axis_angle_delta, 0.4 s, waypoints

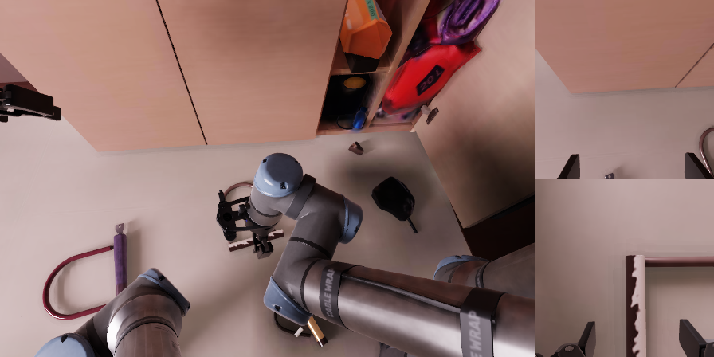R 278 39 53, -6 19 -98, 95 30 0, 73. L 373 384 408, 47 -2 -88, 1 -100 3, 88. Camera 72 -8 754, 48 2 -88, 1 -100 -1

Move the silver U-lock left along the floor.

right position: -0.1 0.8 -3.3; rotation: -0.20 0.98 0.01 0.1; gripper: 5.0
left gripper: 8.8
